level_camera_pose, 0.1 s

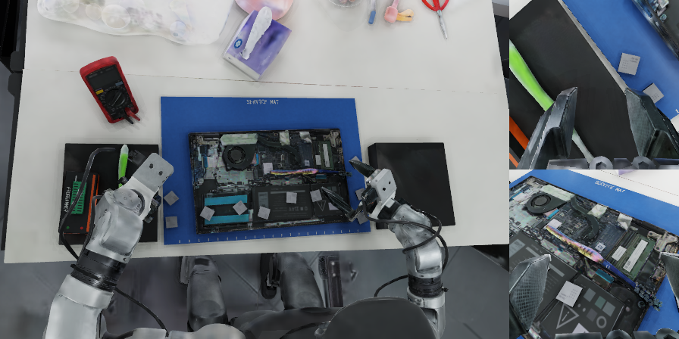R 334 767 154, -63 45 63, 73 8 68, 86. L -55 782 111, 19 93 31, 82 3 -58, 39. Camera 858, 19 96 20, 98 -19 0
R583692288437545563573508568086 L486696278519593531582503442039

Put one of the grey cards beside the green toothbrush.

L489696277522594527569505427040
